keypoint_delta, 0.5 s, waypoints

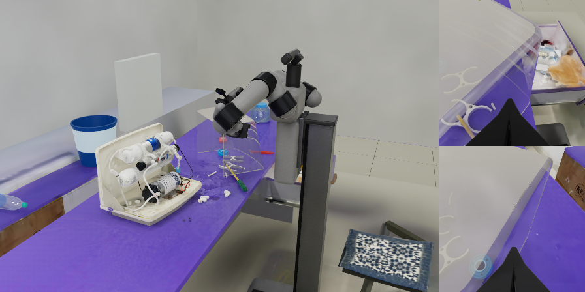R -16 623 2232, -60 49 -63, -72 3 70, 0. L 119 610 1848, 44 46 77, 88 -4 -48, 0. Camera 833, 0 34 94, 100 0 0

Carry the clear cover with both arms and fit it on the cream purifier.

R500474495505502497505503496 L492474508500498502500497502
